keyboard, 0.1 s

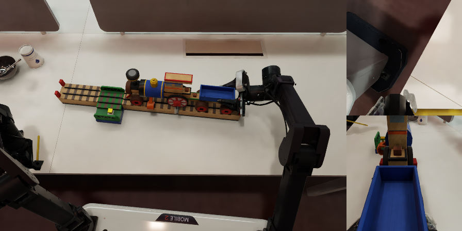R 174 743 446, -96 25 11, 12 0 99, 52. L -485 777 197, 2 93 -37, -37 35 86, 17. Camera 878, 0 90 44, 100 0 0

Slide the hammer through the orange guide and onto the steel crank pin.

R> x41 L> a1 k1 j4 x17
